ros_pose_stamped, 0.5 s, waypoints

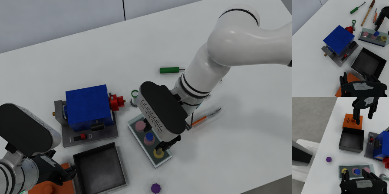R 316 -15 86, -9 36 -93, 97 24 0, 39. L 320 201 98, 24 -20 -95, -78 -62 -7, 48. Camera 170 53 679, 38 -12 -92, -30 -95 0
right_pose: {position: {x: 0.3157, y: -0.0145, z: 0.0855}, orientation: {x: -0.604, y: -0.774, z: -0.116, w: 0.149}}
right_gripper: {position: 0.0394}
left_pose: {position: {x: 0.3204, y: 0.2014, z: 0.0985}, orientation: {x: 0.887, y: -0.434, z: 0.155, w: 0.037}}
left_gripper: {position: 0.0483}

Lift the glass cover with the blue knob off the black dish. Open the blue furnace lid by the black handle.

right_pose: {position: {x: 0.3288, y: -0.0183, z: 0.0833}, orientation: {x: -0.598, y: -0.780, z: -0.109, w: 0.149}}
right_gripper: {position: 0.0395}
left_pose: {position: {x: 0.3608, y: 0.1262, z: 0.0963}, orientation: {x: 0.960, y: -0.116, z: 0.255, w: 0.014}}
left_gripper: {position: 0.0497}
